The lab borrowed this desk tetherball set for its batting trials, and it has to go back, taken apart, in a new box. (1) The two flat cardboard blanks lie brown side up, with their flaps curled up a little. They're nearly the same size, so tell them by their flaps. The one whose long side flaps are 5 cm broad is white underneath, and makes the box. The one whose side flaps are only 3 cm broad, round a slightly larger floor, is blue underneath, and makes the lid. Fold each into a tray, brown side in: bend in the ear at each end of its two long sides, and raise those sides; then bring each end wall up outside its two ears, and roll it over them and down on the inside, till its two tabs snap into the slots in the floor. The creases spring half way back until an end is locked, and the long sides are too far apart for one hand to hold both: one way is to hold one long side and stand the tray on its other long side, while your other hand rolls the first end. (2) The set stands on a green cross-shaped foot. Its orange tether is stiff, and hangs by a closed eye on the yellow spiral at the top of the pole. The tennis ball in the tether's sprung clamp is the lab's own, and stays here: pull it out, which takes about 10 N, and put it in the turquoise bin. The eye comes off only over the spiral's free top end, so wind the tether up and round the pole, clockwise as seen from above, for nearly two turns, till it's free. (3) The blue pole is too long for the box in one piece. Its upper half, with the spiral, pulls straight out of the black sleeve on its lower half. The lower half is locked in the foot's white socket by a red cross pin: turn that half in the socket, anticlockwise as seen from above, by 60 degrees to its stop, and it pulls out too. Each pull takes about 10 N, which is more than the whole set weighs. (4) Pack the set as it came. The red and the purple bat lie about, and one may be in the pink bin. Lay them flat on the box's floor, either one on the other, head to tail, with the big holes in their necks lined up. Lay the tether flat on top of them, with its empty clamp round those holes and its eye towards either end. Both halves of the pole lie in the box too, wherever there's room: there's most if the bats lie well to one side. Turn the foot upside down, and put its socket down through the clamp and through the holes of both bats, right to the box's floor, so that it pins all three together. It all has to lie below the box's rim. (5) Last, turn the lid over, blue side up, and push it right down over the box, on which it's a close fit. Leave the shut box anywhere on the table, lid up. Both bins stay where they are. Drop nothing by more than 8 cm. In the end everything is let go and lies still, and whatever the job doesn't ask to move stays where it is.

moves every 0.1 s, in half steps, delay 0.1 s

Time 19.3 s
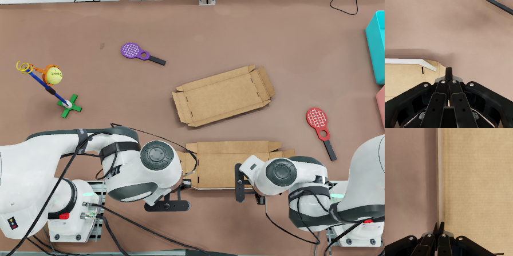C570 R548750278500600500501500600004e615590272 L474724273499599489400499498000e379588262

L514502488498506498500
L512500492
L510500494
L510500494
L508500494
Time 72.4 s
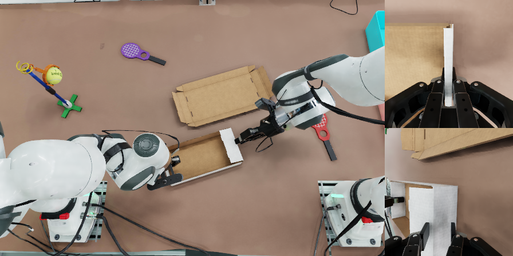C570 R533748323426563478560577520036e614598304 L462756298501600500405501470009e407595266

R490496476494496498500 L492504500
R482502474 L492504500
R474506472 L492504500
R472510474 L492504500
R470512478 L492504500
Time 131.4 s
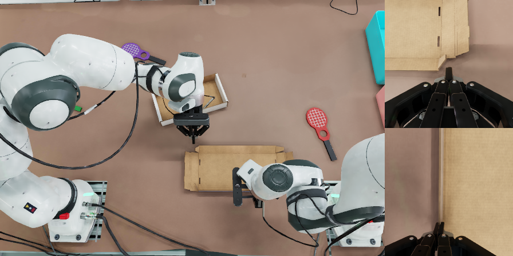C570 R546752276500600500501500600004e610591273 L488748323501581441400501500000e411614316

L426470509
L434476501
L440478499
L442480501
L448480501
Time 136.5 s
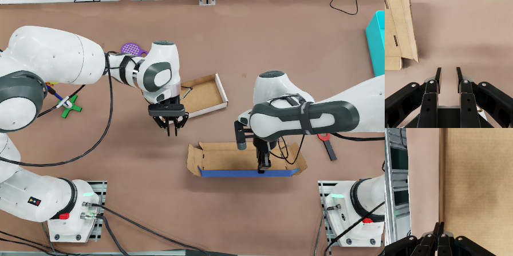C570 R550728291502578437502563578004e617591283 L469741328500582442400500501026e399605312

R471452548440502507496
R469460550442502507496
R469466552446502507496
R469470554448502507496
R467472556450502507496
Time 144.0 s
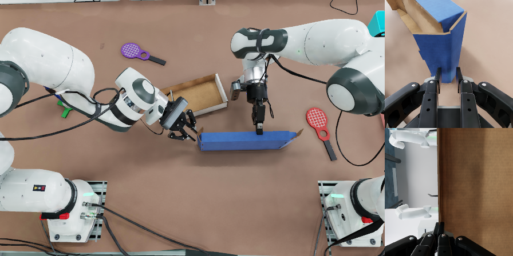C570 R549720322500511401502599511004e595629327 L492740325566562457443505418026e390605317

R476574514520502502496 L542494489494500496500
R476576514520502502496 L546494489492500496500
R476576514520502502496 L550494487492500496500
R476576514520502502496 L550494489492500496500
R476574514520502502496 L548494489492500496500
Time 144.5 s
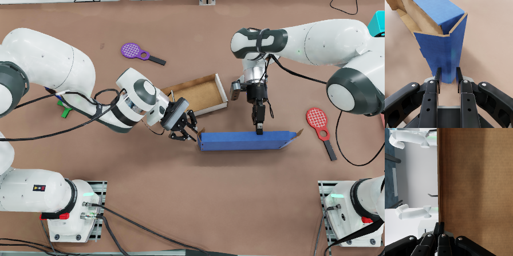C570 R549720322500511401502599511004e595629327 L493740325566562458443506418026e390605317

R476574514520502502496 L546494491492500496500
R476576514520502502496 L544494491490498496500
R476574514520502502496 L542494493490498496500
R476574514520502502496 L542494493490498496500
R476576514520502502496 L538494493492500496500
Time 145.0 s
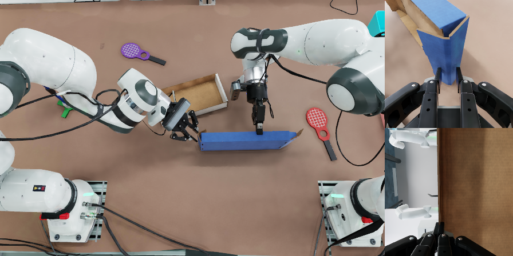C570 R549720322500511401502599511004e595629327 L495740324566562458443505418026e390606317

R476576514520502502496 L528496494494500498500
R476576514520502502496 L516496498
R476574514520502502496 L512496498
R476574514520502502496 L512496498
R476574514520502502496 L512496498498510498500
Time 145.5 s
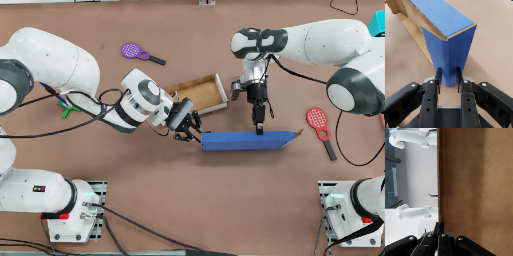C570 R549720322501511401502599511004e595629327 L497740324567560457443504418026e391607319

R476574514520502502496 L512496496498520500500
R476574514520502502496 L514496496498530500500
R476574514520502502496 L514496494496534500500
R476574514520502502496 L516496494494534500500
R476574514520502502496 L516496494494534500500
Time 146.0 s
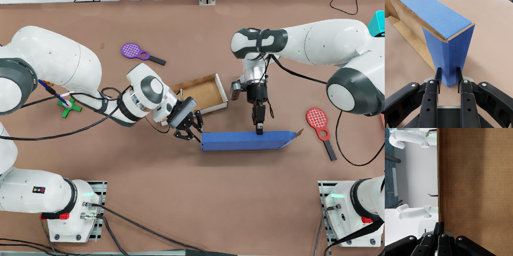C570 R549720322501511401502599511004e595629327 L498740323560561449433504426026e392609320

R476574514520502502496 L516496494496536500500
R476574514520502502496 L516496494496536500500
R476574514520502502496 L514496494496536502500
R476574514520502502496 L514496494496536502500
R476574514520502502496 L514496494496536502500
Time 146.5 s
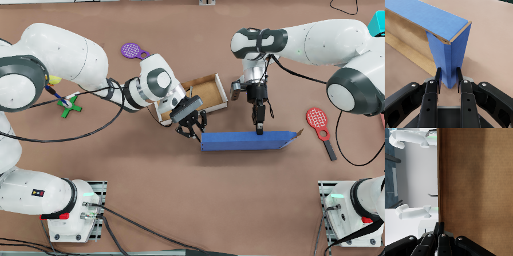C570 R549720322501511401502599511004e595629327 L498740323548561437419504442026e395612323

R476574514520502502496 L514496494496536502500
R476574514520502502496 L514496494496534502500
R476574514520502502496 L514498492496534504500
R476574514520502502496 L514498492496534504500
R476574514520502502496 L514498492496534504500
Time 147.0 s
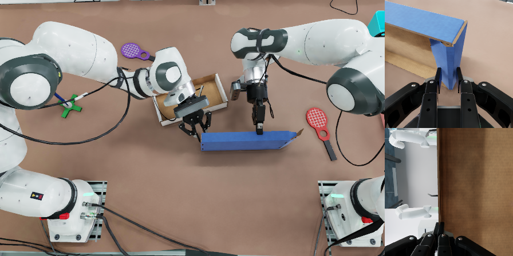C570 R549720322501511401502599511004e595629327 L499740322533562429408503460026e400617326

R474574514520502502496 L514498492496534504500
R474574514520502502496 L514498494496534504500
R474574514520502502496 L514498494496534504500
R474574514520502502496 L514498494496534506500
R474574514520502502496 L514498494498534506500
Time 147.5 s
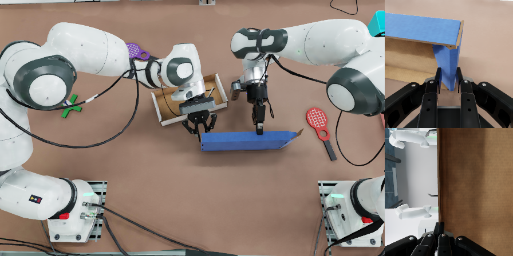C570 R549720322501511401502599511004e595629327 L499740321517561423402502481026e405623328

R474574514520502502496 L514498496498534506500
R474574514520502502496 L514498498498524504500
R474574514520504502496 L512498500498514504500
R474574514520504502496 L512498502
R474574514520504502496 L512498502
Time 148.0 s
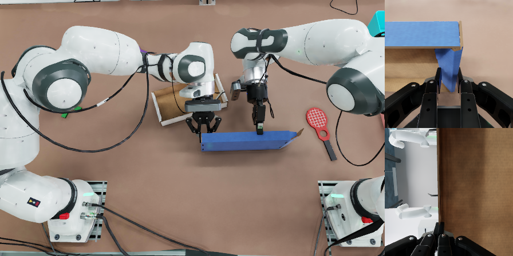C570 R550720322501511401502599511004e595629327 L500740320503561421400501497026e410629330

R474574514520504502496 L512498502
R474574514520504502496 L512498502
R474574514520504502496 L512498502
R474574514520504502496 L512498502
R474574514520504502496 L498500502502500502474
R474574514520504502496 L482500500502500502474
R478562512512504502496 L484500500502500500476
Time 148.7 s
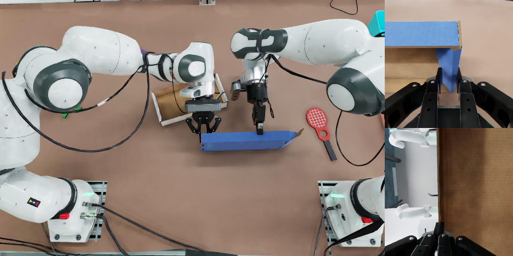C570 R550720322501511401502599511004e595629327 L499740320502560420400500498018e411629330

R480550510504504504496 L494500500504500498488
R484540508498504504496 L494500500504500498488
R486532506494504504496 L494500500504500498488
R486526504492504504496 L494500500
R484526504496504504496 L490500500
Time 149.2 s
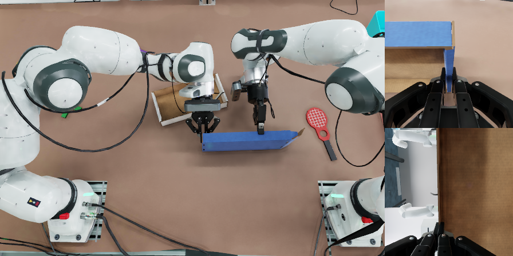C570 R551721322501507400503600507004e595631329 L499740320502560420400500498011e410629330

R484520502496504506496 L488500500
R484514502496504506496 L486500500
R484508500494504506496 L484500500
R486502500492504506496 L484500502
R486500500492504506496 L484498502
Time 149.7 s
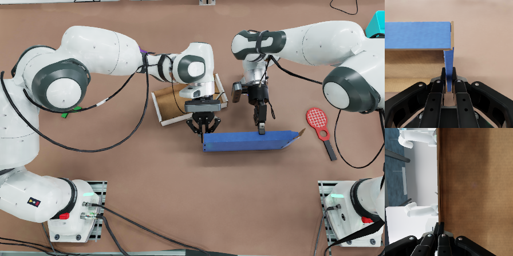C570 R551721322501503400503600503004e595634330 L500740320503561421400501497011e410629330

R486500498494504506496 L484498500
R486500498494504504496 L484498500
R486500498496504504496 L484498500
R486500498496504504496 L484498500
R486500498496504504496 L484498500
R486500498496504504496 L484498500
R486500498496504504496 L484498500
R486500498498504504496 L484498500
R494498500498502502540 L484498500
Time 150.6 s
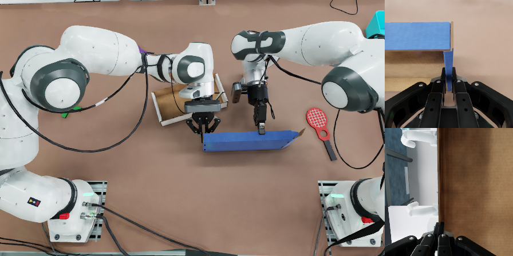C570 R551721322502501400502600501004e595635331 L500740320503562421400501497010e410628329

R502498500500500500540 L484498500
R502498500500500500540 L484498500
R500496498500498500528 L490498502
R494494496500498502516 L476488488
R492492496 L460478471
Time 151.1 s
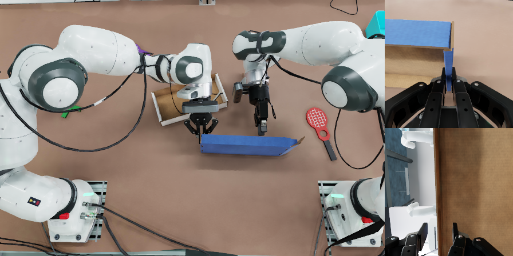C570 R552721322501501400503600501043e596635331 L497740319502561421400500498010e409626329

R492490496 L441472457512498502490
R492490496 L431466449522494500490
R492490496 L453470461522492498490
R492492496 L458472469534490498490
R494494496 L464478477544490499490
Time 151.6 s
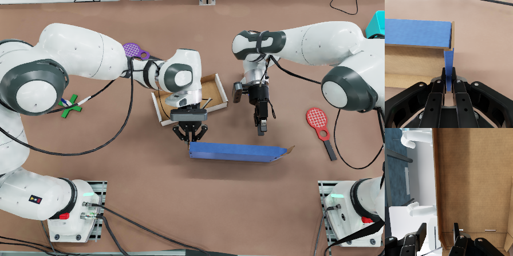C570 R552721322502501400503600501045e596635331 L486737312500566425400498499010e403615322

R522486496512508492500 L468482480552488499490
R550478497522516484500 L464480479556488501490
R576470497534524478500 L466478484558486501490
R592460491540530475500 L468478488560484503490
R592456483542532475500 L474482492562482503490
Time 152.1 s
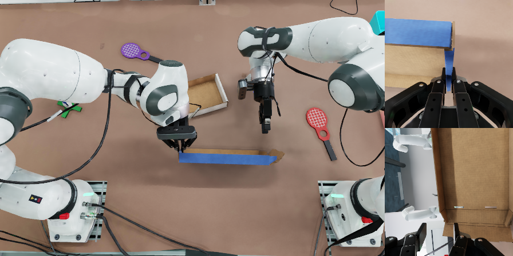C570 R557720324497509400510599509045e599628328 L477737308501585448400499495010e398599302

R588456475542532473500 L482484496562482503490
R576468467542532473500 L488488498560482503490
R565478465542530473500 L492490504560484505490
R551488463542530473500 L498494508560486505490
R541494463540530473500 L502496508560486505490
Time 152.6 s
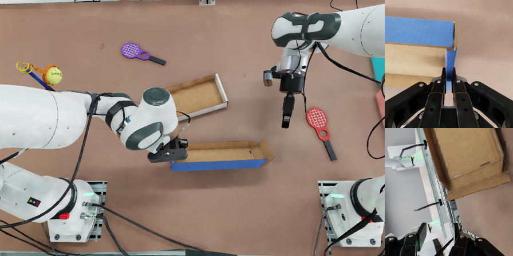C570 R571714325483535408529591530045e611605313 L468738307500598482401497487010e393591280

R529498464534526476500 L510496504550486503490
R520500466530522482500 L518496500540488499490
R516504472526520484500 L524494500532490496490
R514506476524518484500 L526494504530490496490
R512508480522518484500 L528494504528492496490
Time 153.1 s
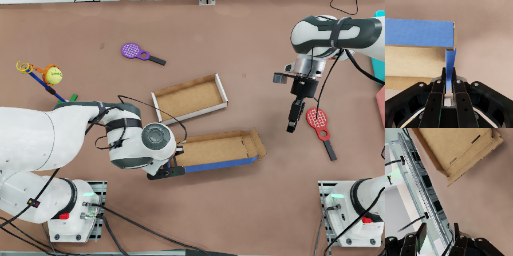C570 R574713322478554419545579541045e621594297 L464741307493599511402496482010e392590273

R510508480522518486500 L530496502528492496490
R508506482522518486500 L532500498526492496490
R508506480522518486500 L532504496524490498490
R504506480524518486500 L534508494524490498490
R502506480524518486500 L538510493522490498490
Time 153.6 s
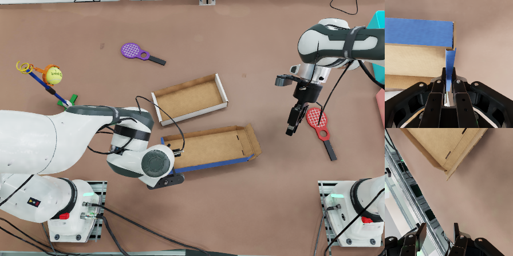C570 R574714320476565428555570545045e627590288 L460742309490595530402497478010e393590274

R500506478524516486500 L546510491522490498490
R500506478524516484500 L552510487522492498490
R494512476528522480500 L552516487530490500490
R488516474534526478500 L548524487538490501490
R482520470538528477500 L552522485528490498490
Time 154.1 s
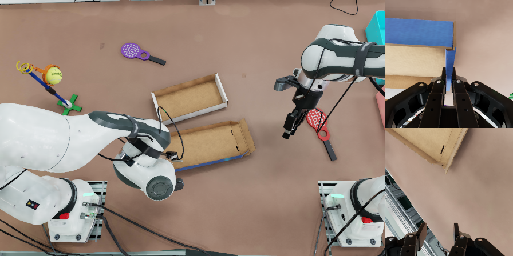C570 R572716318477576440566558548045e633588279 L456745310483586548404496474010e397592280

R480520468542530475500 L556520481512492494490
R478520468542530475500 L558524487502494492490
R480520470542530477500 L558528497498496490490
R480522472542530477500 L556532497500496490490
R482524476542530477500 L554536493498496490490
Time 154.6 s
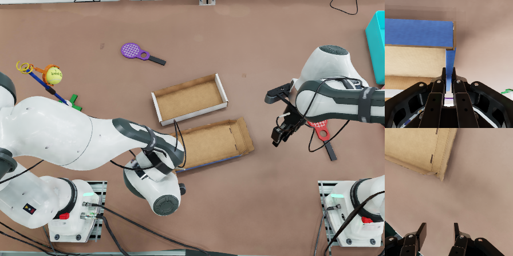C570 R565721314484592463581534547045e638587267 L456749309481581555404496472010e404596287

R484522478538530479500 L554530487498496490490
R486520484534526480500 L554520487498498492490
R492516490530524484500 L554512489500498492490
R500510498522518492500 L556506491500498490490
R504508500518516494500 L556502491502498490490
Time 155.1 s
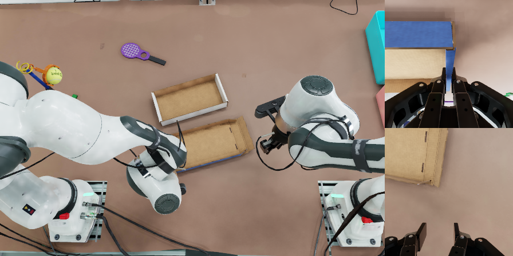C570 R559725309494599485591512540045e638588260 L456753309480581554404496471010e407598292

R506508504516514494500 L556502491502498490490
R504508504518516492500 L550502491500498492490
R502510502520516490500 L534504494500498494490
R500512502520516490500 L518504498
R504512506516512494500 L504502502
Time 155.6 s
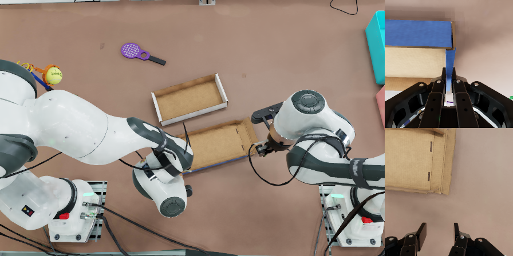C570 R557726307498600494594504535045e637588258 L463753308483582555404500471010e409600293

R508510512510510498500
R510508516506508500500 L496496504
R514508518504506500500 L496496502
R512508518504506500500 L496496502
R512508516504506500500 L496496502
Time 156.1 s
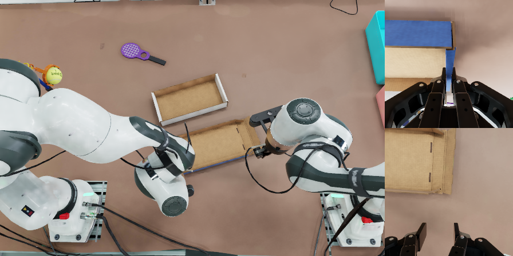C570 R556726306500600498594501533045e636588257 L464753308483582555405500470010e410601294

R510506512504506500500 L496496502
R508506506 L496496502
R504502502 L496496502
L496496502
L496496502
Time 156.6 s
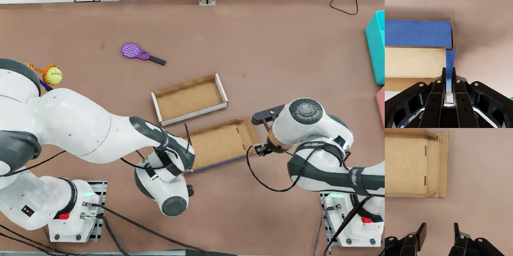C570 R558727308500600500595500530045e636588257 L464753308483582555405500470010e410601294

L496496502
L496496502
L496496502
L496496502
L498496502
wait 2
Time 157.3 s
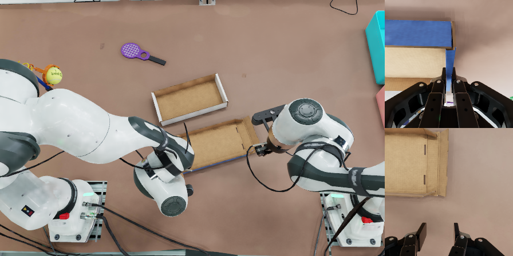C570 R558727308500600500595500530045e636588257 L463753308483582555405500470010e410600294

hold
L502500496
L502500496
L502500496
L502500496
hold
R498498500500500500460 L502502498498500500514
R498498500500500500460 L500502498498500500510
R500498500500500500460 L500502500498500500510
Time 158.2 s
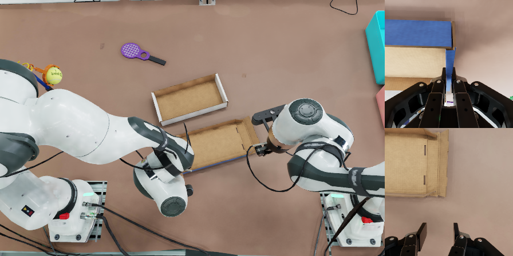C570 R558727308500600500595500530036e636588257 L463753308483582555404500470015e410600293

R500498500500500500472
R500498500500500500488
hold
hold
hold
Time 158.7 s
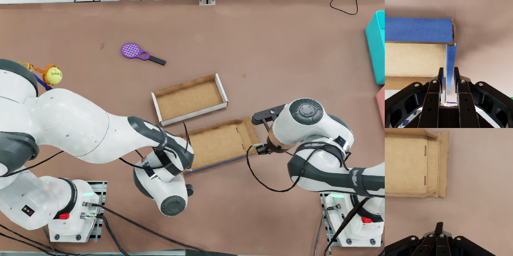C570 R558727308500600500595500530000e636588257 L463753308483582555405500470019e409600294

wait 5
L500502500486500496500
L500506500474500492500
L496506506464498489500
L490504510460496489500
L490502508458496487500
L492504504458498487500
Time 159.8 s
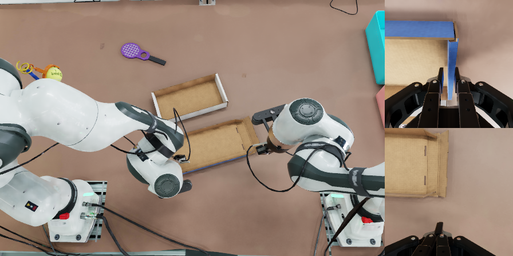C570 R558727308500600500595500530000e636588257 L464755308489592538404500471019e404598295

L494504500458498487500
L494506496458498487500
L496508496458498487500
L498510494458496487500
L500510492468496492500
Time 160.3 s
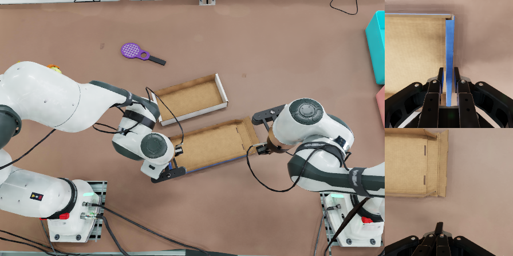C570 R558727308500600500595500530000e636588257 L462755310498599512404501472019e396597299

L504510486478496496500
L510512478486498498500
L514510474490498500500
L514508476492498500500
L514508480492498500500
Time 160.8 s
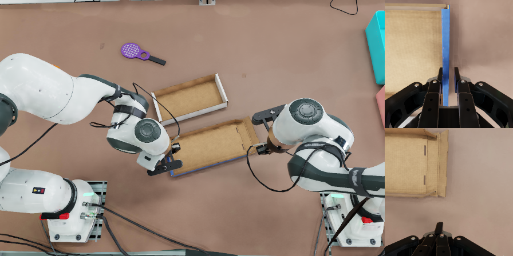C570 R558727308500600500595500530000e636588257 L461756311501600503404501471019e393598303

L510508486494498500500
L510506492
L510504498
L508502502
L504500504
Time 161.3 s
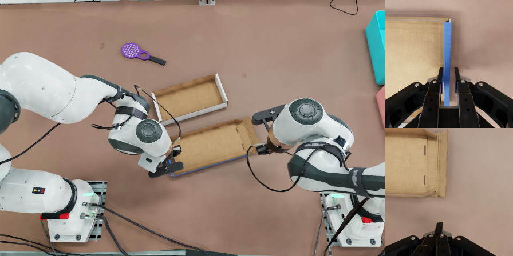C570 R558727308500600500595500530000e636588257 L462756308501600500404501470020e393599305

L500500506
L496500506
L496500506
L494500504
L496500504
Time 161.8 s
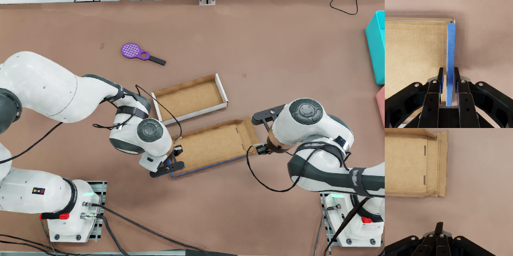C570 R558727308500600500595500530000e636588257 L463757308501600500405501470020e393599305

L496498502
L498498502
hold
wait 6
R488528496 L498498502500500500480
R478556494 L498498502500500500480
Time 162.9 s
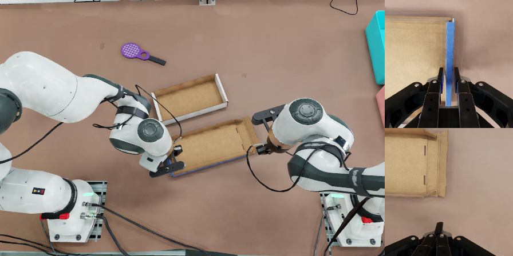C570 R558727308500600500595500530000e635588258 L463757308501600500404501470018e394599305

R466584492500502500500 L498498502500500500483
R468588490 L500498502500500500490
R470602488494504498500 L500498502500500500490
R468610490494504500500 L500498502500500500490
R464602491494504502500
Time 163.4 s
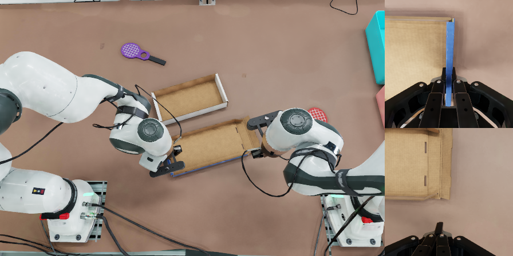C570 R555737307501600503596498529000e627588265 L463757308500600500405500470010e394599305

R468602492492502502500
R472598494492502502500
R474576506492502502500
R474554516492502504500
R466534534492502504500
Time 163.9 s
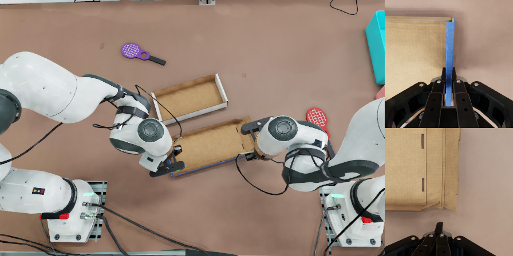C570 R552750308502600502596498528000e615591281 L463756308500600500405500470010e393599305

R461522545496500504500
R451520543
R445522535
R458526517494498500500
R472528504494498500500
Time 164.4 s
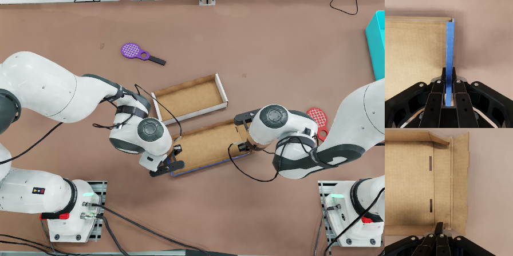C570 R545750317500600503596499527000e612593288 L463756309500600500405500470010e393599305

R496502496494498500500
R514472496494498498500
R512464524
R503458552
R495468558
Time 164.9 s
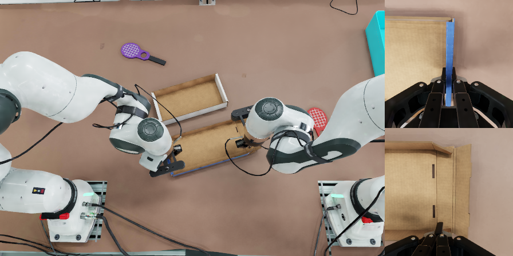C570 R545747321501600501596498527000e612593288 L463756309500600500405500470010e393599305

R487486564
R479502568494498504500
R475512576494498504500
R475522556492498502500
R471532560490498502500
